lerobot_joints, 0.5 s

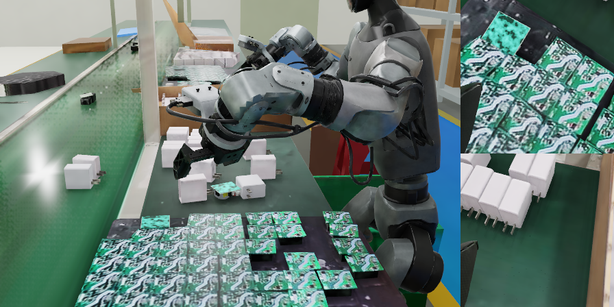R joints -30 -45 -29 -22 -10 77 80, 306 -262 154, 71 35 -61, 41 -91 -4, 82. L joints -43 77 -1 25 -14 34 -88, 300 306 139, 41 -50 -76, -75 -66 4, 82. Camera 181 985 404, 11 -94 -33, -99 -12 0
{"right_j1.pos": -29.5, "right_j2.pos": -44.8, "right_j3.pos": -29.3, "right_j4.pos": -22.5, "right_j5.pos": -9.7, "right_j6.pos": 77.2, "right_j7.pos": 79.5, "right_grip.pos": 100, "left_j1.pos": -42.7, "left_j2.pos": 76.9, "left_j3.pos": -0.6, "left_j4.pos": 24.5, "left_j5.pos": -13.8, "left_j6.pos": 33.8, "left_j7.pos": -87.6, "left_grip.pos": 100}

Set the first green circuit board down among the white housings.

{"right_j1.pos": -29.5, "right_j2.pos": -44.8, "right_j3.pos": -29.3, "right_j4.pos": -22.4, "right_j5.pos": -9.7, "right_j6.pos": 77.2, "right_j7.pos": 79.5, "right_grip.pos": 100, "left_j1.pos": -73.1, "left_j2.pos": 72.7, "left_j3.pos": -44.7, "left_j4.pos": 26.7, "left_j5.pos": -10.2, "left_j6.pos": 21.2, "left_j7.pos": -91.9, "left_grip.pos": 92}
